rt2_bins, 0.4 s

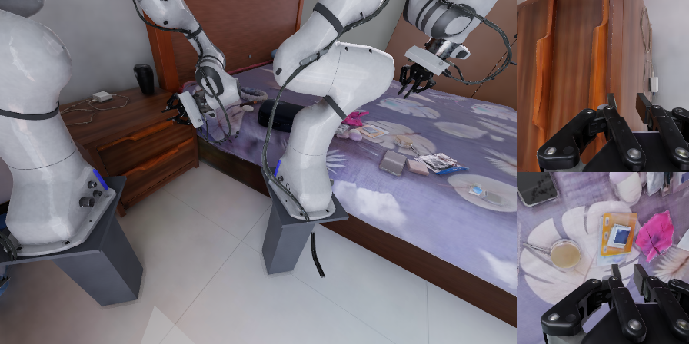R 254 -832 578, 27 -6 -96, 89 40 23, 25. L 453 124 383, 28 85 -46, 31 37 88, 33. Camera -445 -26 814, 73 -24 -64, -22 -97 11

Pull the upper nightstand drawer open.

0 106 104 113 132 131 115 183 129 140 94 133 129 127 156
